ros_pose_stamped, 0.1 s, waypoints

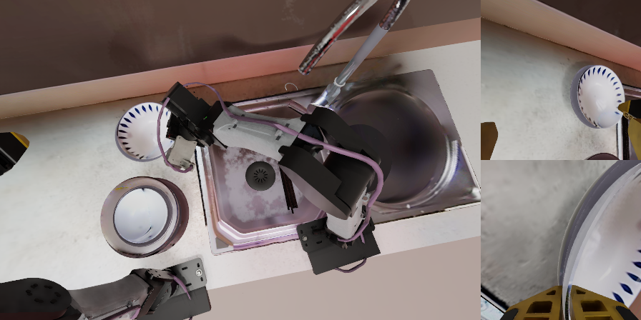R 363 108 54, 27 54 -80, 35 71 61, 4. L 350 398 235, 61 -38 -70, 0 -88 48, 94. Camera 98 3 699, 22 -7 -97, -29 -96 0
right_pose: {position: {x: 0.3628, y: 0.1084, z: 0.0542}, orientation: {x: 0.217, y: 0.922, z: 0.311, w: 0.076}}
right_gripper: {position: 0.0039}
left_pose: {position: {x: 0.3503, y: 0.3976, z: 0.2348}, orientation: {x: 0.918, y: 0.080, z: 0.311, w: 0.232}}
left_gripper: {position: 0.0944}

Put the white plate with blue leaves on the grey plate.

right_pose: {position: {x: 0.3630, y: 0.1139, z: 0.0626}, orientation: {x: 0.212, y: 0.918, z: 0.328, w: 0.071}}
right_gripper: {position: 0.0000}
left_pose: {position: {x: 0.3457, y: 0.3922, z: 0.2279}, orientation: {x: 0.919, y: 0.092, z: 0.295, w: 0.246}}
